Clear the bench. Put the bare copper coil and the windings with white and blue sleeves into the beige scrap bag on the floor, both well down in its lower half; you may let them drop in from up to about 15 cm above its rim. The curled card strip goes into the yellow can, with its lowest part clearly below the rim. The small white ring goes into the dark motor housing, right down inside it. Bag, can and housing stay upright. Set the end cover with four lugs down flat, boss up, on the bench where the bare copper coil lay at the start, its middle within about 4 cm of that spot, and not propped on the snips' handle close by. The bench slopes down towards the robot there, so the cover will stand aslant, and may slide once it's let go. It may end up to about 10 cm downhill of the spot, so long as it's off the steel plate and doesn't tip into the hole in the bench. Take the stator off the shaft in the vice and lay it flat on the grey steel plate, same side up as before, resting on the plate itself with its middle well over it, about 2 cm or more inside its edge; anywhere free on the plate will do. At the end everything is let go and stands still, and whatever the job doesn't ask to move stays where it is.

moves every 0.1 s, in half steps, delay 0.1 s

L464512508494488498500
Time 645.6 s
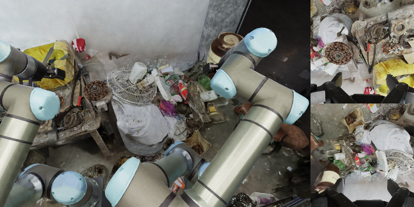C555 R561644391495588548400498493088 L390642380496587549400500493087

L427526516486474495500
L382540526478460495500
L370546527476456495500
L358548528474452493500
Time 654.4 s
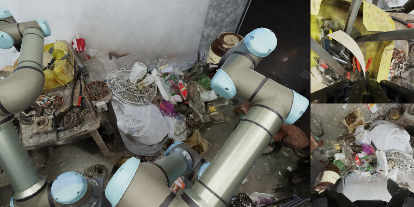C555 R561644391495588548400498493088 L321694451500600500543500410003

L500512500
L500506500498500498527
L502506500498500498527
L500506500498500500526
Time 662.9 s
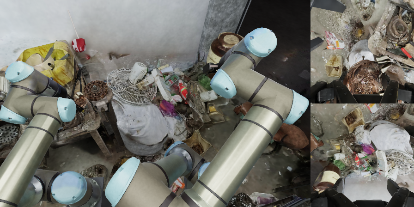C555 R561644391495588548400498493088 L408682373526594521434502575068

L657514495506542492490
L656526503504540492490
L656530503502540492490
L654540506503538490490
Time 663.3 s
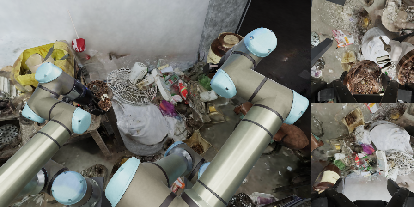C555 R561644391495588548400498493088 L436685372536592516456502590068

L652544506503536490490
L648556506503534490490
L646562506503532490490
L640574506503530490490
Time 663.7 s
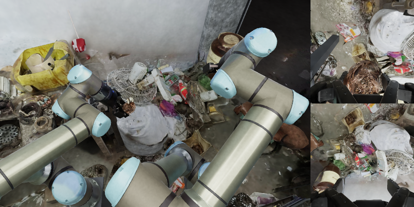C555 R561644391495588548400498493088 L464693373544589508477502597068

L638578508503528490490
L634586507501526490490
L630592509501526490490
L624598511501522490490
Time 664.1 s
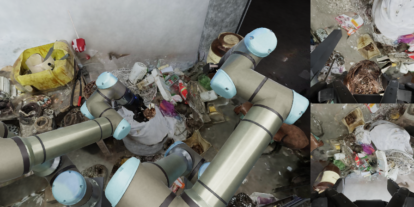C555 R561644391495588548400498493088 L489707375551586501494502600068

L620602511501522490490
L614608510499518488490
L612612510499518488490
L608616510499516488490
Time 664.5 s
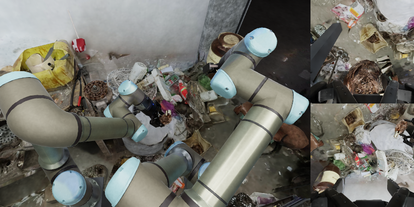C555 R561644391495588548400498493088 L510726377556583494507502600068

L608616510499516490490
L606618512499516490490
L606616512499516490490
L606618512499516488490
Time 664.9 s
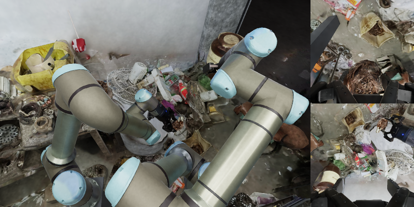C555 R561644391495588548400498493088 L529747379561578487517503598068

L606616510499514488490
L606618510499514490490
L606616510499516490490
L604618512497516490490
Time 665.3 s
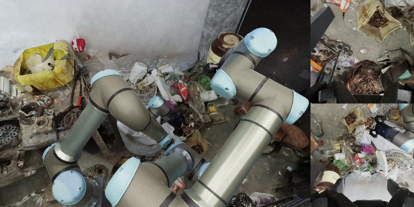C555 R561644391495588548400498493088 L548768381564574481526502596068

L600618511497514488490
L591618515499512490490
L585618517500512492490
L573620524500510494490
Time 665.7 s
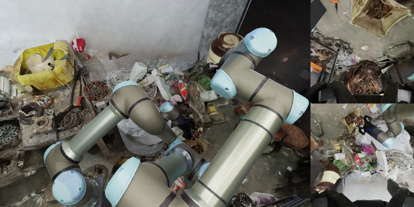C555 R561644391495588548400498493088 L566789384567569474535501594068

L563622525498508496490
L546622533498506496490
L536618536
L526618539
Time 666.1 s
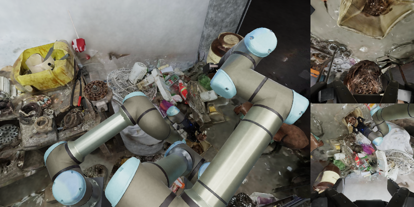C555 R561644391495588548400498493088 L577810389568567470539501592068

L522618541
L514598535
L511576527
L503538512
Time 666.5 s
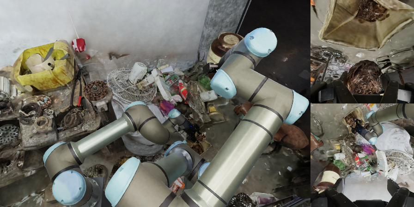C555 R561644391495588548400498493088 L581829396568567470539501592068

L500518506
L498502500500500500520
L500500500500500500520
L500500500500500500520
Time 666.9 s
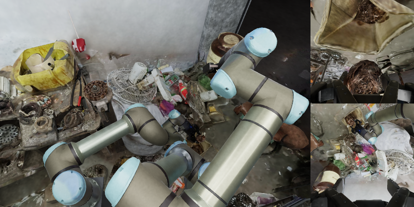C555 R561644391495588548400498493088 L582833397568567470540501592071

L500500500500500500513
hold
hold
hold
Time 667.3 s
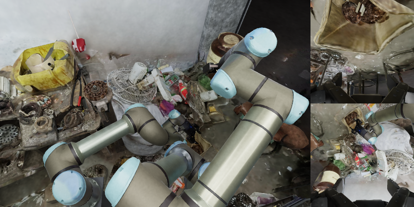C555 R561644391495588548400498493088 L582833397568567470540501592087

hold
hold
hold
hold
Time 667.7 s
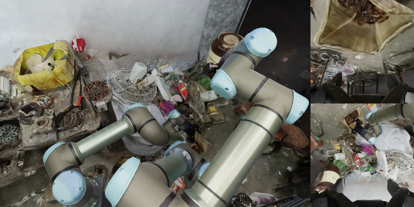C555 R561644391495588548400498493088 L582833397568567470540501592087

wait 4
L493460486
L484422469
L472376454
L466362454502498500500
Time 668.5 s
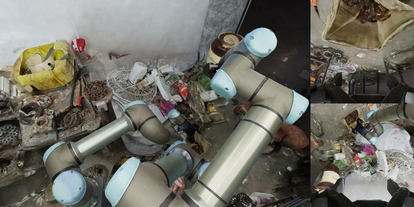C555 R561644391495588548400498493088 L579825393568567470540501592087

L452354457502496502500
L444354461502494504500
L432360468502492506500
L425362472502490506500
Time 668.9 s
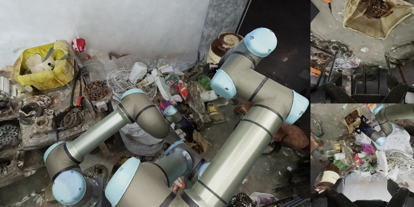C555 R561644391495588548400498493088 L570800385567568472537501593087

L413370481504488508500
L407372487504486508500
L398378490503484510500
L398378490501484510500
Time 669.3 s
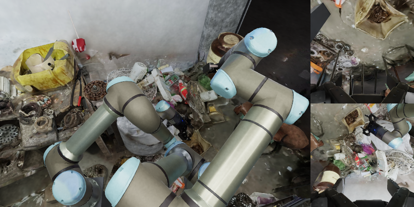C555 R561644391495588548400498493088 L554777381565572478530502595087

L396380490501484510500
L396380490501486510500
L396380490503486510500
L396378490503486510500
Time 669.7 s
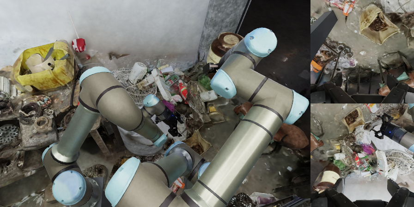C555 R561644391495588548400498493088 L536756379562577485521503598087

L396380490503484510500
L394380490501484510500
L394382490501484512500
L392382490501484510500
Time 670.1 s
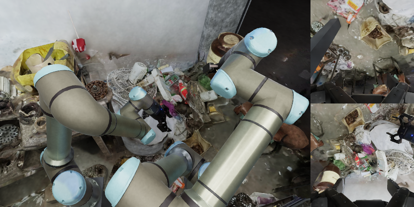C555 R561644391495588548400498493088 L517735377558581491511503599087

L390386490501482510500
L386390490501482510500
L380398489501480512500
L376402491501478512500
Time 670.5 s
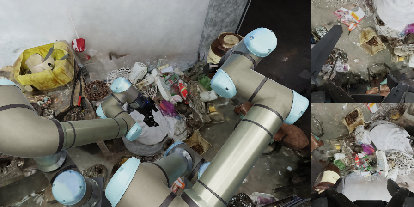C555 R561644391495588548400498493088 L497714375553585498500503600087

L368410491499476512500
L366414491497474512500
L360424490497472514500
L360428492497470514500
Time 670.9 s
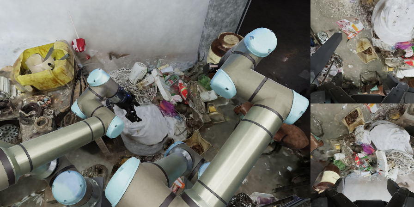C555 R561644391495588548400498493088 L474699373546589504485503599087

L354440494497468514500
L352446494497466512500
L348456494495464512500
L346462494495464512500
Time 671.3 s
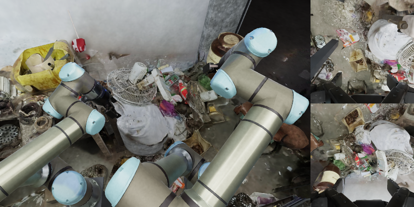C555 R561644391495588548400498493088 L448688372537593510465503594087

L342470497495462512500
L342476499495462512500
L341484507495462512500
L343488511493462512500
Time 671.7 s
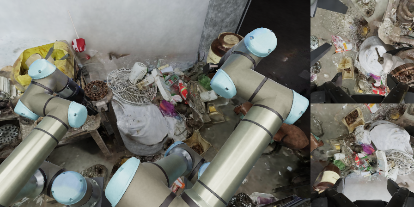C555 R561644391495588548400498493088 L420683372527595515444503583087

L343498521495464512500
L344504526495464510500
L346516536495464510500
L349522544496464508500
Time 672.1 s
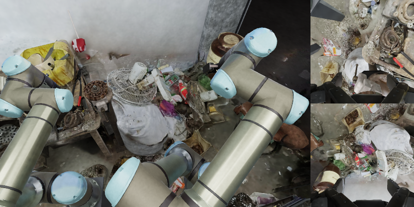C555 R561644391495588548400498493088 L391683375517597517426501568087

L355532554498466508500
L358540560498468506500
L366550569500470506500
L370554573500470506500
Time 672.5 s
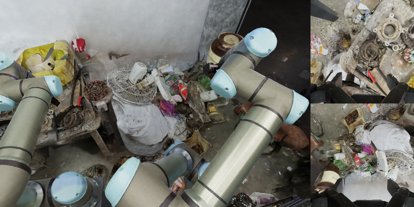C555 R561644391495588548400498493088 L366689385509598517414499550087

L376558577500470504500
L375558579498470504500
L380562578500474504500
L382564576500476504500
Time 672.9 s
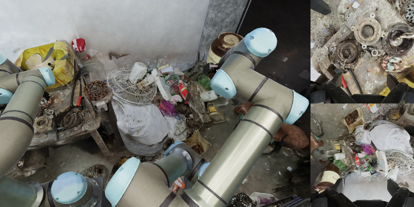C555 R561644391495588548400498493088 L343699399503598518406497534087

L394568568500482502500
L402572565500486502500
L429564548500494502500
L448552537
